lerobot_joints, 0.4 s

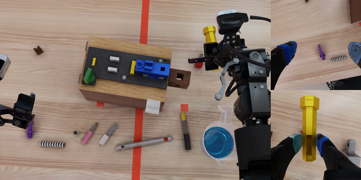R joints 33 15 -15 53 20 8 -51, 423 -174 84, 49 11 -86, 20 -98 -1, 22. L joints 13 -52 -7 112 -51 -3 65, 269 261 181, 48 -10 -87, -26 -97 -3, 82. Camera 128 1 819, 24 1 -97, 6 -100 0
{"right_j1.pos": 32.9, "right_j2.pos": 15.1, "right_j3.pos": -15.2, "right_j4.pos": 52.6, "right_j5.pos": 19.9, "right_j6.pos": 8.4, "right_j7.pos": -50.9, "right_grip.pos": 23, "left_j1.pos": 12.6, "left_j2.pos": -52.5, "left_j3.pos": -7.0, "left_j4.pos": 111.8, "left_j5.pos": -51.3, "left_j6.pos": -2.6, "left_j7.pos": 64.6, "left_grip.pos": 86}

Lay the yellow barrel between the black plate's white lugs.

{"right_j1.pos": 43.3, "right_j2.pos": 10.0, "right_j3.pos": -19.9, "right_j4.pos": 48.1, "right_j5.pos": 20.5, "right_j6.pos": 17.6, "right_j7.pos": -54.6, "right_grip.pos": 0, "left_j1.pos": 12.6, "left_j2.pos": -52.5, "left_j3.pos": -7.0, "left_j4.pos": 111.8, "left_j5.pos": -51.3, "left_j6.pos": -2.6, "left_j7.pos": 64.6, "left_grip.pos": 86}
